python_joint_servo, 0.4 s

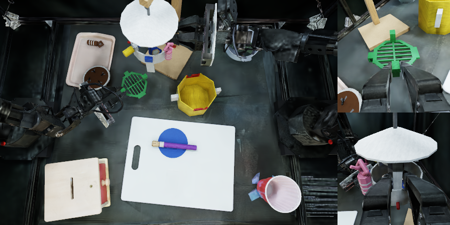R joints -37 0 38 -45 -46 35, 195 -11 269, 10 99 -3, 100 -10 -1, 13. L joints -5 14 70 -46 -68 14, 117 147 71, 59 -75 -31, -81 -57 -17, 11. Camera -117 2 721, 24 -2 -97, -1 -100 1
right.servo_j([-0.651, -0.004, 0.655, -0.789, -0.805, 0.618])
right.gripper.move(0.013)
left.servo_j([-0.094, 0.241, 1.214, -0.797, -1.195, 0.248])
left.gripper.move(0.011)

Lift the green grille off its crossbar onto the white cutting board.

right.gripper.move(0.000)
left.servo_j([-0.112, 0.342, 1.180, -0.810, -1.201, 0.139])
left.gripper.move(0.000)
